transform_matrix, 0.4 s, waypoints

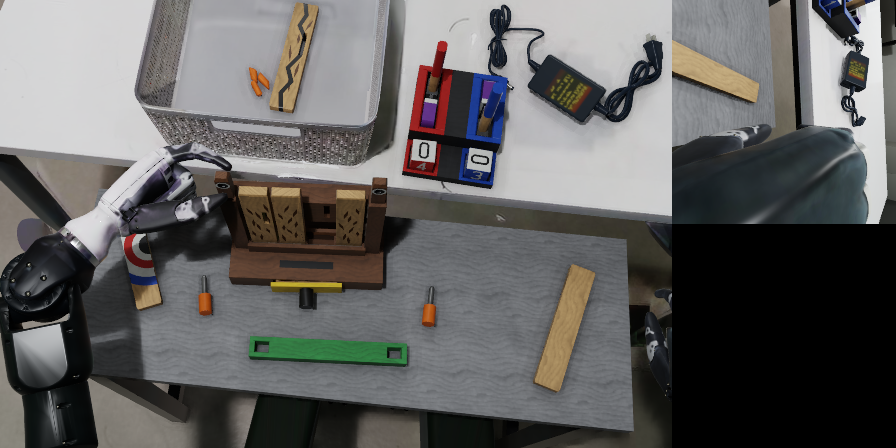R 398 -300 42, 74 38 -55, 62 -7 78, 23, tips -29 87 167, -31 134 176, -32 98 117, -51 101 113, -69 103 108. L 470 196 139, 4 -100 1, 100 4 1, 28, tips -12 97 168, -14 144 179, 0 104 118, 20 108 119, 38 109 119. Camera 150 50 875, 36 3 -93, 8 -100 0
right matrix: -0.258 0.617 0.744 0.398 0.923 -0.070 0.378 -0.300 0.285 0.784 -0.552 0.042; gripper: 0.023; thumb: -0.029 0.087 0.167; index: -0.031 0.134 0.176; middle: -0.032 0.098 0.117; ring: -0.051 0.101 0.113; little: -0.069 0.103 0.108
left matrix: 0.012 0.999 0.036 0.470 -0.011 0.036 -0.999 0.196 -1.000 0.011 0.011 0.139; gripper: 0.028; thumb: -0.012 0.097 0.168; index: -0.014 0.144 0.179; middle: 0.000 0.104 0.118; ring: 0.020 0.108 0.119; little: 0.038 0.109 0.119

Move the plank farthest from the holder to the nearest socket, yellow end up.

right matrix: -0.257 0.617 0.744 0.398 0.923 -0.072 0.379 -0.299 0.287 0.784 -0.550 0.042; gripper: 0.028; thumb: -0.029 0.088 0.167
left matrix: -0.001 0.999 0.036 0.471 -0.002 0.036 -0.999 0.174 -1.000 -0.001 0.002 0.112; thumb: -0.012 0.098 0.168
